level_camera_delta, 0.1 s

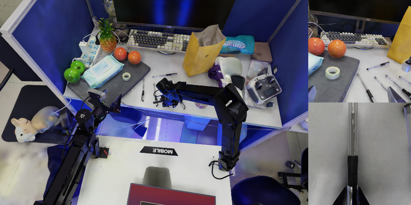R 86 880 473, -5 94 34, 98 -1 18, 10. L -181 717 430, 44 3 90, 89 -17 -43, 77. Camera 894, 1 88 47, 100 -1 0

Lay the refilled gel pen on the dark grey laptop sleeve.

R503469494504489498490 L514498503503513501459
